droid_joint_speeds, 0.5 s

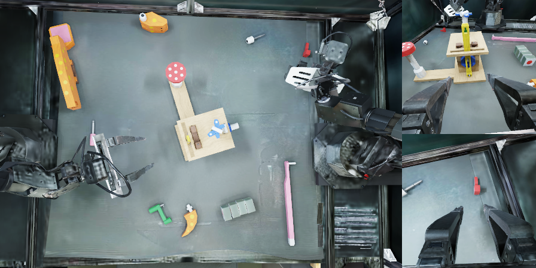R joints -35 -10 62 108 -42 -54, 256 -340 65, 69 -13 -71, -20 -98 -2, 32. L joints -24 -6 65 -53 -56 26, 0 106 137, 30 -92 -26, -95 -31 -3, 59. Camera 10 10 846, 5 -6 -100, 1 -100 6

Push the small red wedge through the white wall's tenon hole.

[-0.06, 0.08, 0.01, -0.10, 0.01, 0.12, 0.49, 0.00, 0.00, 0.00, 0.00, 0.00, 0.00, 0.05]
